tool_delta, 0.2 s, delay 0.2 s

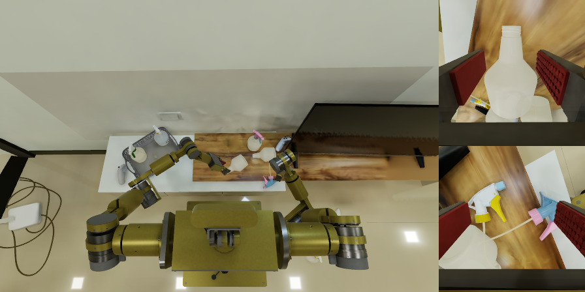R 342 1303 390, 12 99 9, -43 13 -89, 83. L 17 1328 423, 47 88 8, -45 16 88, 54. Camera 1410, -2 92 39, 100 2 0

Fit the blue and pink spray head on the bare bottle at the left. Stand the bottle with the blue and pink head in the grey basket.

R488520515504499542500 L497498499500499500502
